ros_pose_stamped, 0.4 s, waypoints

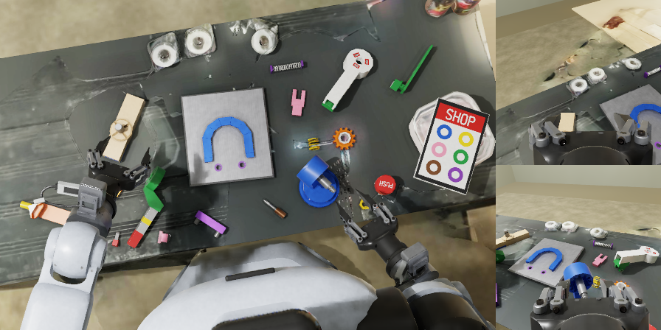R 221 -227 194, 79 32 -52, 36 -93 -3, 47. L 409 194 223, 71 -30 -64, -44 -90 -6, 81. Camera 118 1 1500, 16 -3 -99, -18 -98 0
right_pose: {position: {x: 0.2213, y: -0.2273, z: 0.1945}, orientation: {x: -0.859, y: -0.150, z: -0.479, w: 0.102}}
right_gripper: {position: 0.0469}
left_pose: {position: {x: 0.4086, y: 0.1936, z: 0.2231}, orientation: {x: 0.879, y: -0.218, z: 0.418, w: 0.069}}
left_gripper: {position: 0.0814}

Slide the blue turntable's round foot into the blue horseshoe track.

right_pose: {position: {x: 0.2113, y: -0.2399, z: 0.1391}, orientation: {x: -0.848, y: -0.188, z: -0.480, w: 0.121}}
right_gripper: {position: 0.0463}
left_pose: {position: {x: 0.4125, y: 0.1805, z: 0.2198}, orientation: {x: 0.864, y: -0.290, z: 0.400, w: 0.092}}
left_gripper: {position: 0.0805}
